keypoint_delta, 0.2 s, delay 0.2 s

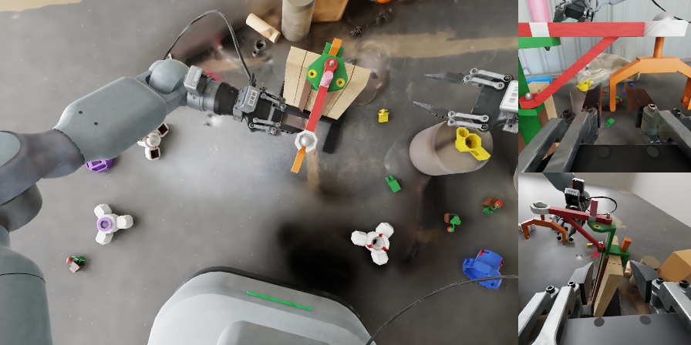R 264 532 180, -84 39 38, 30 -26 92, 47. L 65 611 140, 95 -1 -31, -31 -1 -95, 28. Camera 967, -5 100 7, 100 5 0

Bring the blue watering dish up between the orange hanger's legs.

R498472493511540445532563508 L444502510504500495507503541
